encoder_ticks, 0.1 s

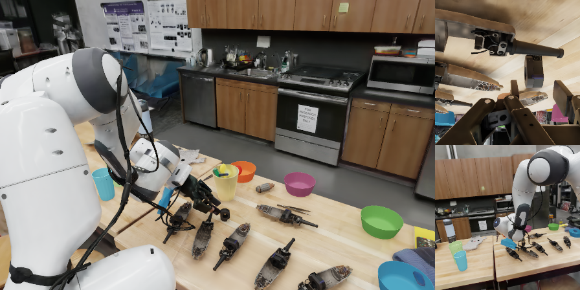R joints 65 26 -38 -127 -49 138 129, 542 135 60, 37 -60 -71, 86 52 0, 44. Camera -125 -305 676, 76 48 -43, 52 -85 -4
2789,2340,1611,605,1495,3620,3511,44

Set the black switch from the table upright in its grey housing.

2779,2369,1610,609,1485,3652,3519,43
